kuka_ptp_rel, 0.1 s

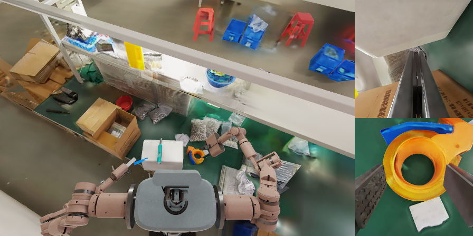R joints -49 64 51 -62 76 86 -89, 446 -214 88, -14 53 -83, 97 25 0, 60. L joints 94 48 -32 -90 -51 -30 127, 376 296 105, 78 -60 -18, 1 30 -95, 0. Camera -127 14 1442, 55 -2 -84, 1 -100 3

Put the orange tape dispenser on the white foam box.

R: PTP_REL {A1 0.06, A2 -0.10, A3 -0.20, A4 -0.26, A5 0.30, A6 0.53, A7 -0.95}
R: GRIP(60.4)
